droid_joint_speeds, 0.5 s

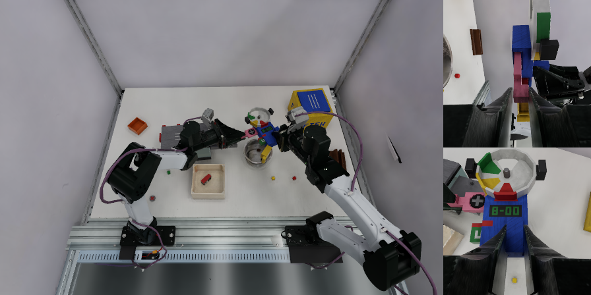R joints 22 53 40 -2 -4 1, 308 -166 252, 87 43 -25, 44 -90 -2, 16. L joints -33 103 46 55 33 -89, 322 -42 216, 41 -91 -1, 1 -1 100, 17. Camera -177 15 966, 51 2 -86, 0 -100 -2

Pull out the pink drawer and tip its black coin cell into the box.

[-0.13, 0.02, 0.01, 0.01, -0.06, -0.02, 1.00, 0.06, -0.15, -0.15, -0.16, 0.06, 0.07, 1.00]
